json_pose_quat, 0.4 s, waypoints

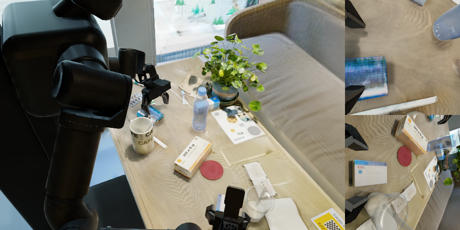R 297 -388 82, 48 59 -65, 78 -63 0, 86. L 292 190 19, 11 -33 -94, -95 -33 1, 100. Camera -25 -693 899, 29 66 -70, 91 -40 0
{"right": {"position": [0.297, -0.388, 0.082], "rotation": [0.181, -0.819, -0.390, -0.380], "gripper": 0.086}, "left": {"position": [0.292, 0.190, 0.019], "rotation": [0.104, 0.802, -0.571, 0.141], "gripper": 0.100}}

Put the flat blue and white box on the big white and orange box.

{"right": {"rotation": [0.181, -0.819, -0.389, -0.381]}, "left": {"position": [0.290, 0.188, 0.025], "rotation": [0.108, 0.800, -0.572, 0.143], "gripper": 0.070}}
